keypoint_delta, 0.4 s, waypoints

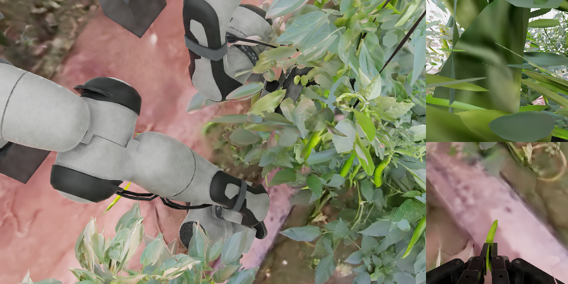R 95 1484 134, 40 90 19, 35 4 -94, 7. L 294 941 254, 84 -11 -53, -45 41 -79, 9. Camera 1431, 0 97 23, 100 0 0

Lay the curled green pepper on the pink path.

R491456505500502495496501508 L507497503504502504496509490
